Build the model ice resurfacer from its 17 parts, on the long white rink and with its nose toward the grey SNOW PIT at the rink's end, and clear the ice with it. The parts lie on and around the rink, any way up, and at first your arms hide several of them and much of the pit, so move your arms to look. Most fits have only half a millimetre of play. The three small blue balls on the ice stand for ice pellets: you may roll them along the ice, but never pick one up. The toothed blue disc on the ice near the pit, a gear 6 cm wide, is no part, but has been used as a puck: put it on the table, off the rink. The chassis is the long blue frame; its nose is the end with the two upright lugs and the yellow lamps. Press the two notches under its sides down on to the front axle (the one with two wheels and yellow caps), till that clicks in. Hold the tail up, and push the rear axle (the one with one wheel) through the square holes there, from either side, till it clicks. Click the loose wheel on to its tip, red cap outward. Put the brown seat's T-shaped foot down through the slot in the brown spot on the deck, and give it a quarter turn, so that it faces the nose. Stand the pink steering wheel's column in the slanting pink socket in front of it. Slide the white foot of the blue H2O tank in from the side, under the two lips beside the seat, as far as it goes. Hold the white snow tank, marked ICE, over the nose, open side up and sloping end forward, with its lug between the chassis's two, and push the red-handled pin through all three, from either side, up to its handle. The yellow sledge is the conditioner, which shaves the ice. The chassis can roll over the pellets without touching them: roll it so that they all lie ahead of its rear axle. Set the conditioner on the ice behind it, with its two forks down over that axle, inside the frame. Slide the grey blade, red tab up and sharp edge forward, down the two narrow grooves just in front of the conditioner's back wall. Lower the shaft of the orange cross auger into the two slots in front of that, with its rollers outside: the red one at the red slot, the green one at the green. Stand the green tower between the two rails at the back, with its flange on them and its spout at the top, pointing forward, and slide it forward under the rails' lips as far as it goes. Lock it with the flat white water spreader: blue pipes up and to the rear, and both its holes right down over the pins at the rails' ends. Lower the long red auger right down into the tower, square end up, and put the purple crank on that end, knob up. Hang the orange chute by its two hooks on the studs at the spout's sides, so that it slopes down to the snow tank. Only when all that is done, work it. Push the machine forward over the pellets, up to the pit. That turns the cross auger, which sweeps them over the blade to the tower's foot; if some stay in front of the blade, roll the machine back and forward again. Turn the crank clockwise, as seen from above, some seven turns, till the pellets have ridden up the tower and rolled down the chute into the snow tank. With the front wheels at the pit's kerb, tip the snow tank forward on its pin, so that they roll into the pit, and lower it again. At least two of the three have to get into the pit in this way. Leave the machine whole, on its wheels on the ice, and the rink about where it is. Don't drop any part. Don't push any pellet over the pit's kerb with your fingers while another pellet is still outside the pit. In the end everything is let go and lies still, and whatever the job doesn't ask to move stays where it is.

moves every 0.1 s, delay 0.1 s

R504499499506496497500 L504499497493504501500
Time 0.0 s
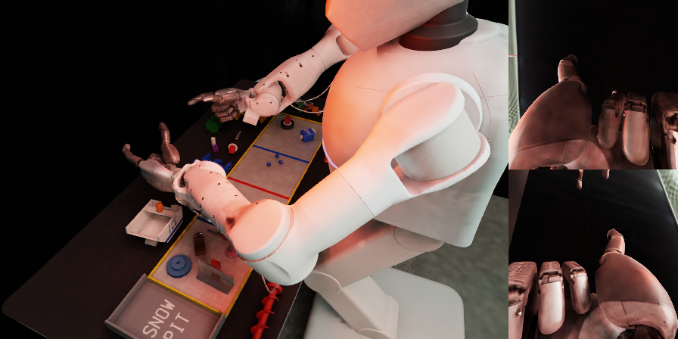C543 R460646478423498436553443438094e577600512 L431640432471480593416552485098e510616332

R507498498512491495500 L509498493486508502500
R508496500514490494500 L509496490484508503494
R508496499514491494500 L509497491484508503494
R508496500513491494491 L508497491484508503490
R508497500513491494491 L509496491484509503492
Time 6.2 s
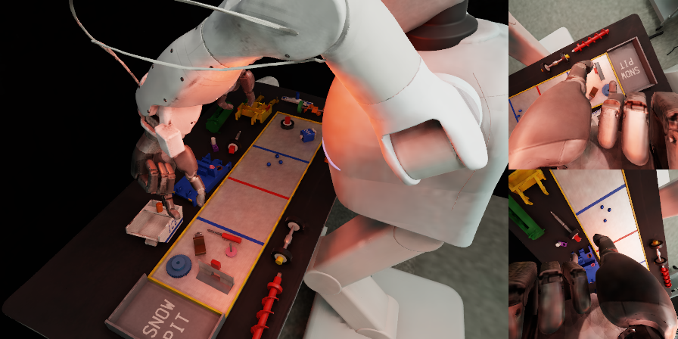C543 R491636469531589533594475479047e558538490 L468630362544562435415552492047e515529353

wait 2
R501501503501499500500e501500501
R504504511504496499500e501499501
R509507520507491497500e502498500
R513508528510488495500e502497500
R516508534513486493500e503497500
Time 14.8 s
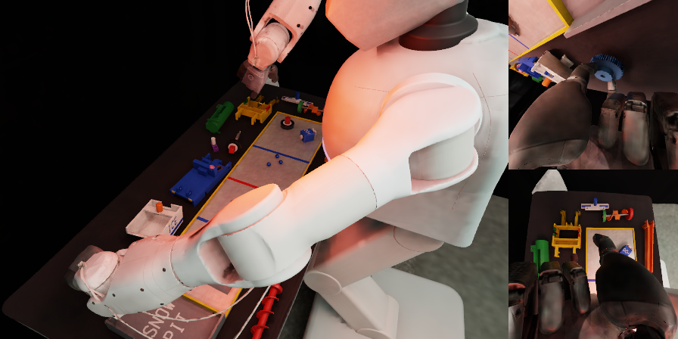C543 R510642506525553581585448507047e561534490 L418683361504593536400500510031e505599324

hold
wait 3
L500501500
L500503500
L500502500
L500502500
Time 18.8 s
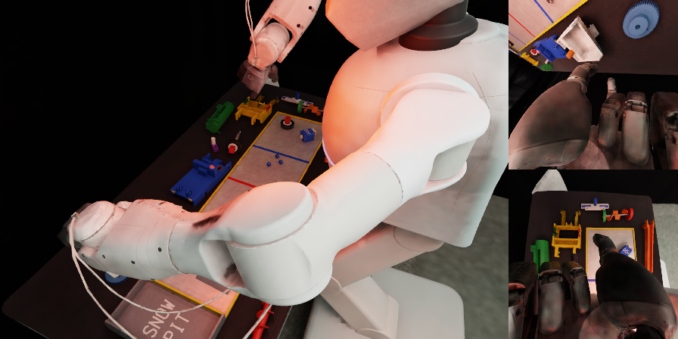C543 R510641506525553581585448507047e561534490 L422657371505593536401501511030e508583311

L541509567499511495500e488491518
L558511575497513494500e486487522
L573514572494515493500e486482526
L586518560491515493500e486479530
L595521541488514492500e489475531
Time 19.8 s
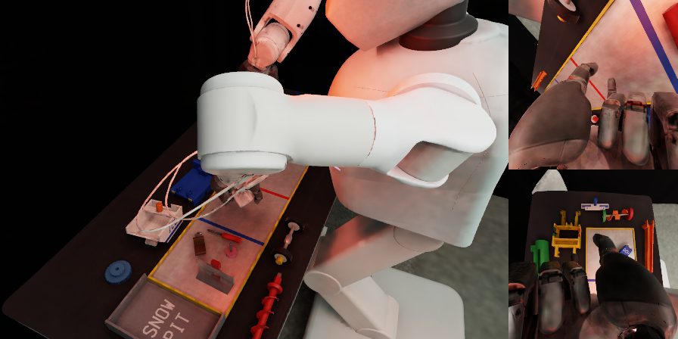C543 R510641506525553581585448507047e561534490 L506677403538591484418541541030e499562339

L543504453482503499500e504479520
L529500462486501500500e503485514
L515499477492500500500e502491508
L505500492e501497503
hold
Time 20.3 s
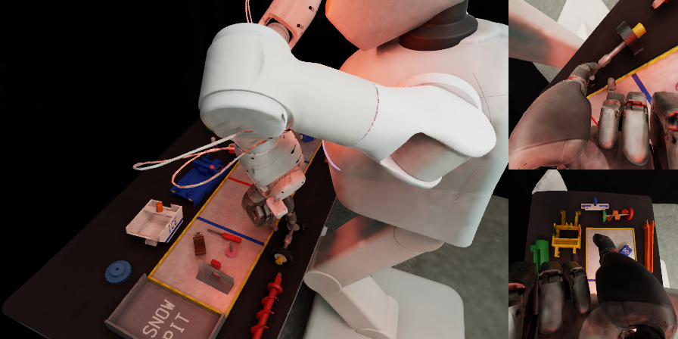C543 R510641506525553581585448507047e561534490 L520678386539585465420550533030e500554346

hold
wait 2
L502505498
L505510496
L505511496e499501519
L505510496e500498525
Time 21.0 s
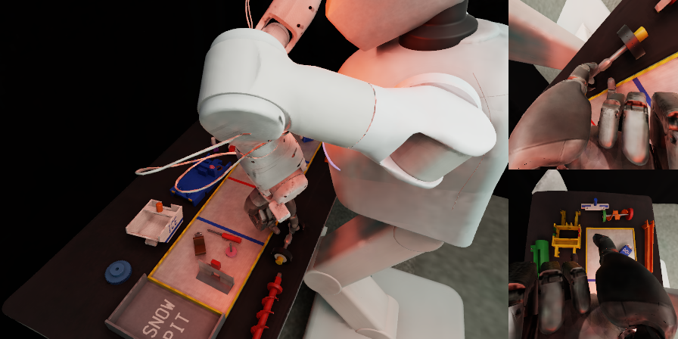C543 R510641506525553581585448507047e561534490 L521680385539585465420550533030e499556348

L502505498
L502505498
L504507497e501501517
L504508496e502499522
L502505498
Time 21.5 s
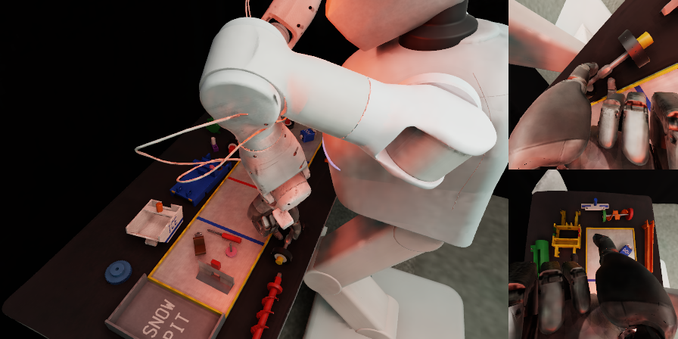C543 R510641506525553581585448507047e561534490 L523684384539585465420550533030e499556356

L501502499500500500470
L500501500500500500470
L500500500500500500489
L500500500500500500489
L500500500500500500489
L494487502
L487473504
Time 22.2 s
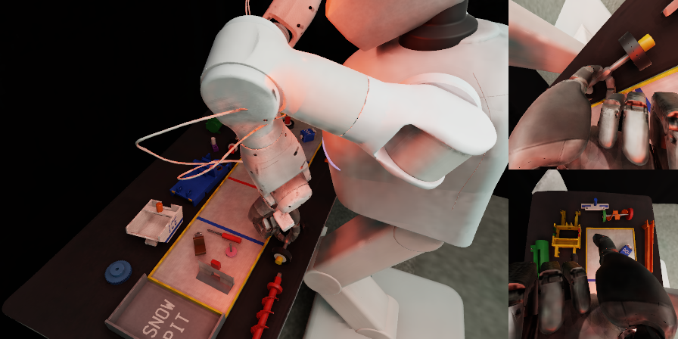C543 R510641506525553581585448507047e561534490 L522683384539585464420550533013e500554359

L491482503e509479504
L498496501e504492510
hold
hold
hold
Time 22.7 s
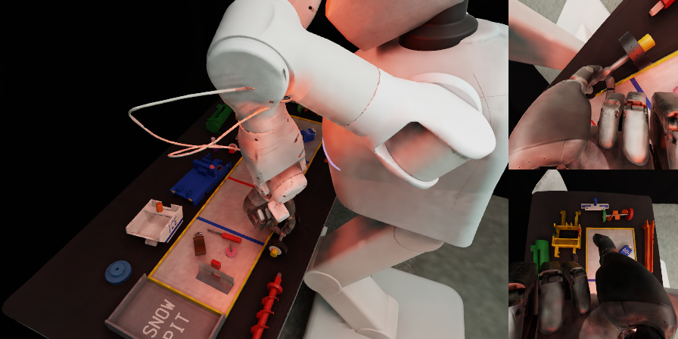C543 R510641506525553581585448507047e561534490 L520678385538585465420550533013e503547358

L495485502
L490470504
L493481503
L498495501
hold
hold
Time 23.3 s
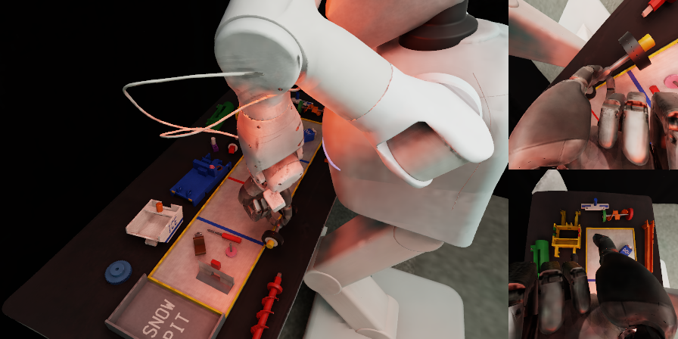C543 R510641506525553581585448507047e561534490 L518671386538585465420550533013e506542356

L499501502501502500490e500501501
L495502507502506501490e499502503
L489503514505511502490e499503507
L485505520507517502490e498505510
L483506525507522503490e498507513
L484506528508527503490e498508516
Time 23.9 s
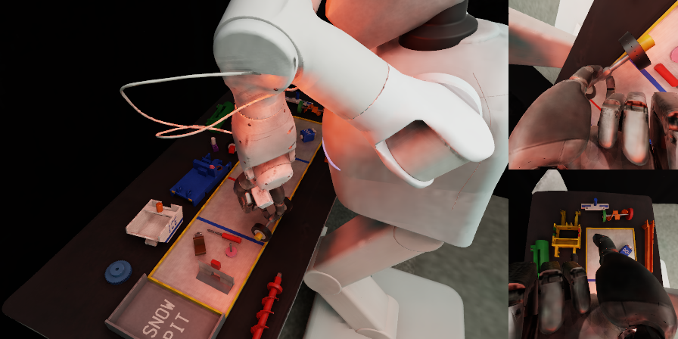C543 R510641506525553581585448507047e561534490 L512673393528589465428544553013e505543359

L485507529507530503490e498510517
L486508528506532503490e498511518
L488508525504535502490e499512519
L489508522502536503490e499512519
L488508519500535503490e500513519
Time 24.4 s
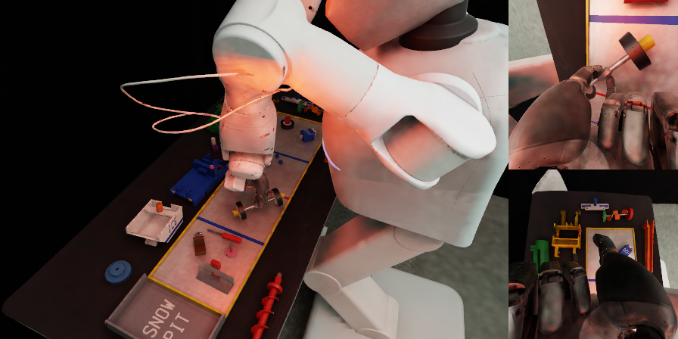C543 R510641506525553581585448507047e561534490 L504676407502594466472533590013e504549369

L488508514498534503490e501513518
L488508511497532504490e501512517
L487507509495528504490e501511515
L487505507495524504490e502510513
L488504505496520504490e502508510
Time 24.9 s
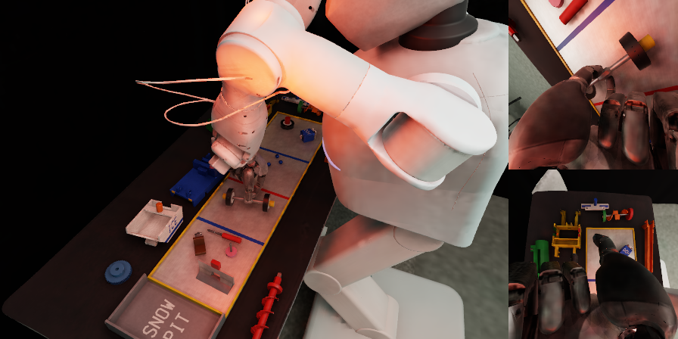C543 R510641506525553581585448507047e561534490 L496681414473591468528540588013e505555378

L491503504496515503490e501506507
L495502502498508502490e501504505
Le501501502
hold
hold
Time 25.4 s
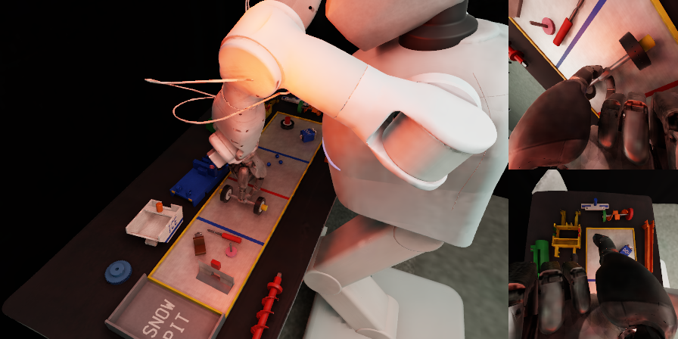C543 R510641506525553581585448507047e561534490 L494682415465589469538543582013e505558380

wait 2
L500501500
L500503500
L500502500e492508487
L500502500e490510484
L500503500
L500502500
L500503500
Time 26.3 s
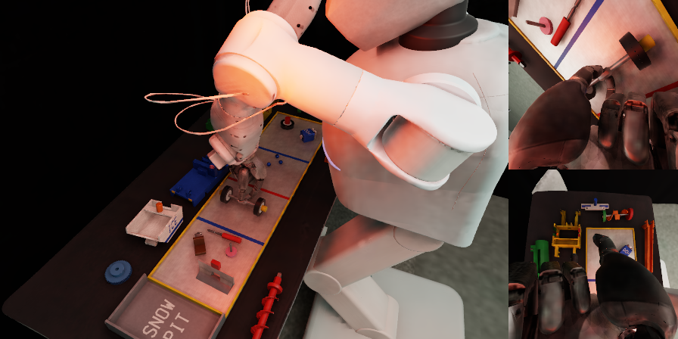C543 R510641506525553581585448507047e561534490 L494683415465589469539543582013e502560376

L500504500e494509490
L500502499e493509488
hold
hold
hold
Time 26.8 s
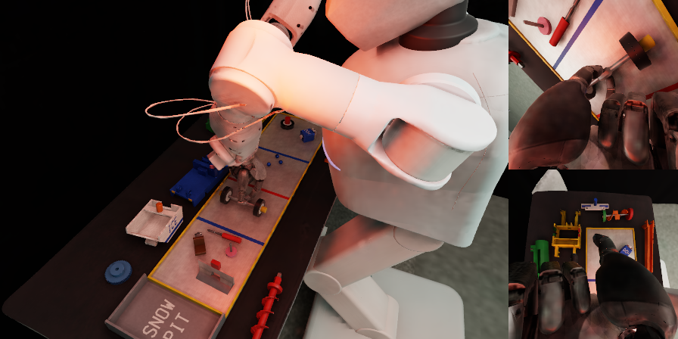C543 R510641506525553581585448507047e561534490 L494684415465589469538543582013e501563374

hold
L500500500499500500516
L500500500499500500516
L501501500500500500513
hold
hold
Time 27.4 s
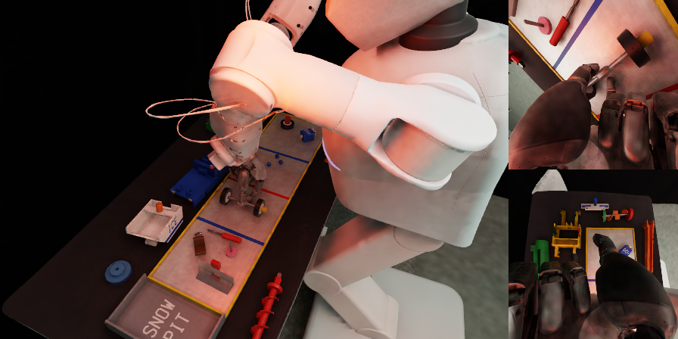C543 R510641506525553581585448507047e561534490 L494684415465588469538544581024e501562374

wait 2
L504489504
L508477508
L500470507500500500513
L491467505500500500513
L493480503500500500507
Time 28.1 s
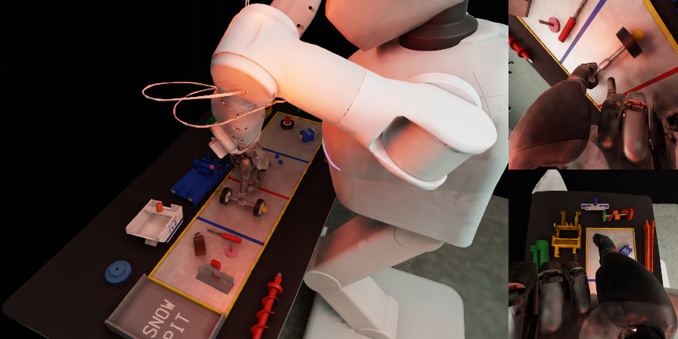C543 R510641506525553581585448507047e561534490 L494672418465588468539544581035e502556373

L499495501e499499495
Le498502496
hold
hold
hold
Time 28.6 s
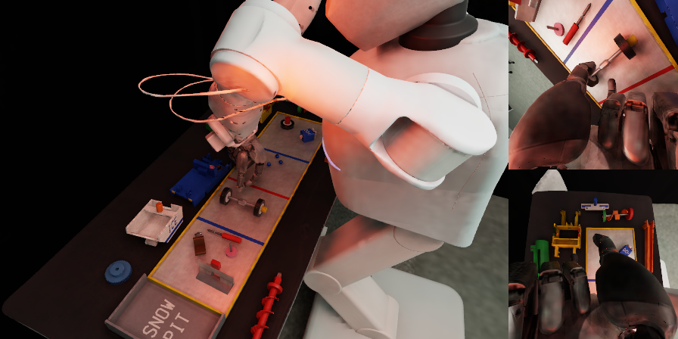C543 R510641506525553581585448507047e561534490 L493671418465588469539544581036e502555371

L496501506503500500500e498503499
L486503521510502499500e496510498
L474505538517504499500e493519498
L465504545521505500500e492526498
L459503543522506501500e492530497
L458502535521506501500e493531496
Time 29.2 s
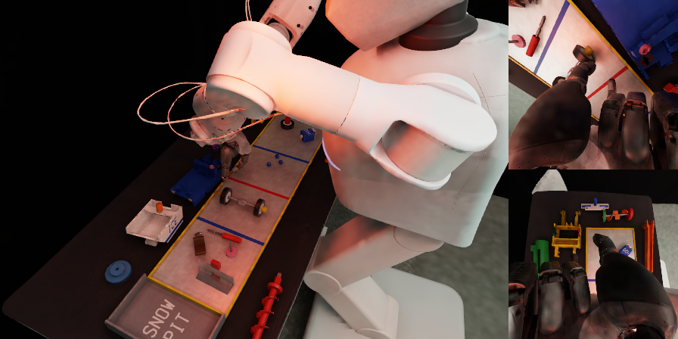C543 R510641506525553581585448507047e561534490 L478672437464593500546517587036e500564370

L462501524518505501500e495529496
L470500514514504501500e497522496
L483501506508502501500e498514497
L493501501e499505498
hold
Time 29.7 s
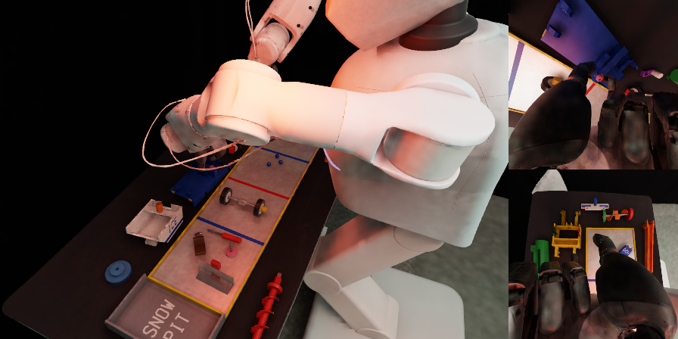C543 R510641506525553581585448507047e561534490 L465672444463590522551500586036e498575368

hold
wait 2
L498505502
L496511503
L497513504
L498510503
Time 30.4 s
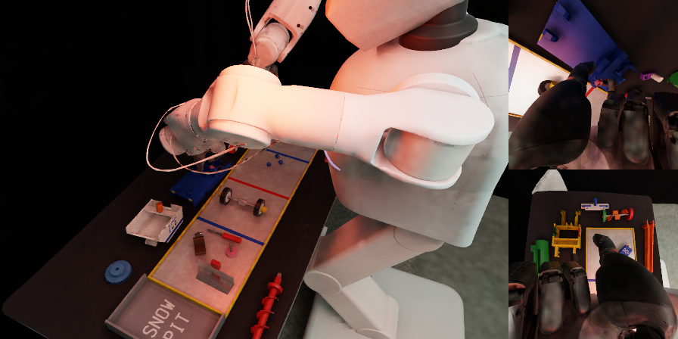C543 R510641506525553581585448507047e561534490 L463676445463590522551500586036e498579370

L498510503
L496512503500499500500
L499508502
L501503501500500500462
L500500501500500500462
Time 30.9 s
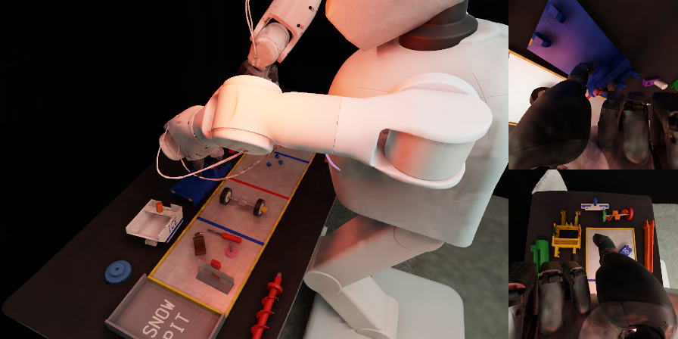C543 R510641506525553581585448507047e561534490 L462680446462590522550500587025e499582372

L500500500500500500477
L500500500500500500477
L500500500500500500477
L500485500
L500470500
L503462498e498463492
L510462496e500460490
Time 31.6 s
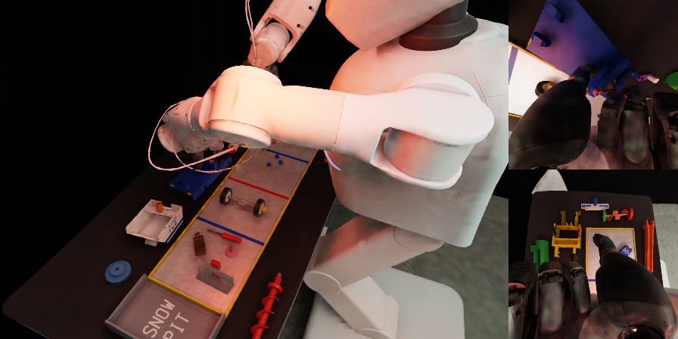C543 R510641506525553581585448507047e561534490 L464670446463590522550500587025e498574369

L511461496
L511461495
L511460495
L511461496
L505478498e507478497
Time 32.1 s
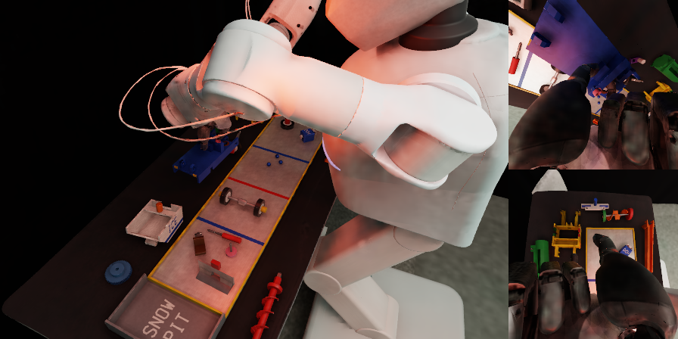C543 R510641506525553581585448507047e561534490 L470651443463590522550500587025e499558363

L500494500e504491504
hold
hold
hold
L504503498e500499499
L514511494499499500490e501498498
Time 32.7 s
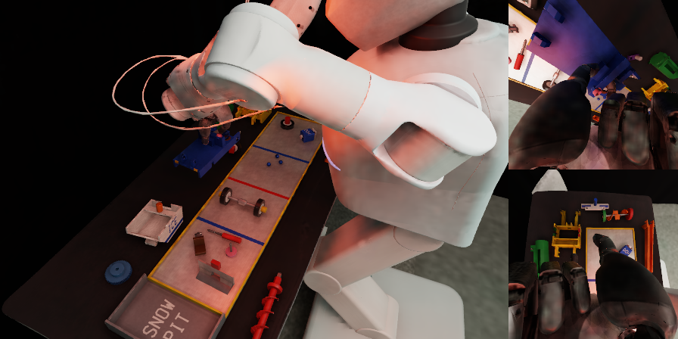C543 R510641506525553581585448507047e561534490 L471648443463590522550500587025e501553362

L525521487498497500490e501497496
L534526482499497500490e501496494
L539527477499497499490e501495493
L541524476500497499490e501495493
L539519477501497500490e501495494
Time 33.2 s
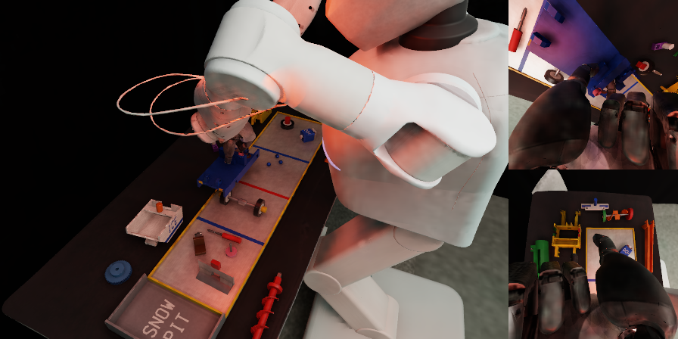C543 R510641506525553581585448507047e561534490 L488660434462591519546501589025e501551360

L532512481e501496495
L520506489e501498497
L507502496e500499499
hold
hold
